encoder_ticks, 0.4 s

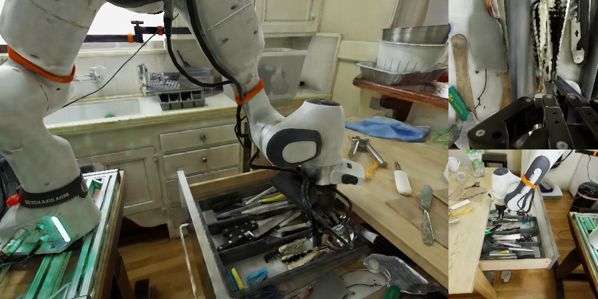R joints -15 39 -1 -111 -10 157 -12, 619 -173 -101, 9 -10 -99, -10 99 -11, 7. Camera 269 -535 371, 23 86 -46, 97 -26 -1
1882,2495,2039,782,1930,3839,1907,7

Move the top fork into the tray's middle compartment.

1898,2489,2032,769,1922,3849,1927,0
